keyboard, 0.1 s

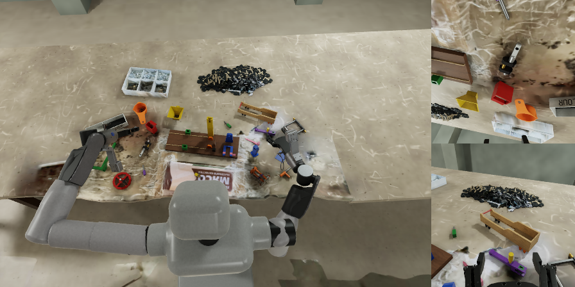R 273 1013 607, -30 26 92, 95 -4 32, 70. L -399 980 611, 24 72 65, -96 25 8, 49. Camera 1145, -1 88 48, 100 1 0

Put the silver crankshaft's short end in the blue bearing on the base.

L> d4 f13 s5 k4 e3 j3 x1
